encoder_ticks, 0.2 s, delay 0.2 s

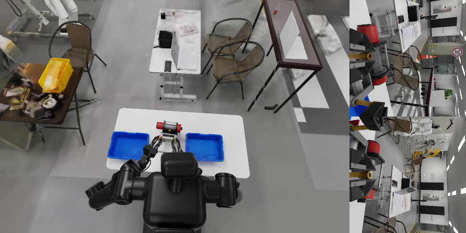R joints -10 -26 69 -94 -20 -16 -52, 418 8 258, 97 20 -12, 20 -98 -1, 15. L joints 9 45 -38 -107 28 -11 17, 431 125 255, 89 -40 -23, -41 -91 -1, 15. Camera -139 14 1605, 49 0 -87, 4 -100 2
1931,1752,2831,980,1825,1871,1461,15,2150,2562,1619,831,2371,1928,2243,15

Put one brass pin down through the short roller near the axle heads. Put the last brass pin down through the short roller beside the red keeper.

1932,1769,2833,1030,1831,1840,1470,0,2145,2543,1613,870,2360,1907,2231,0
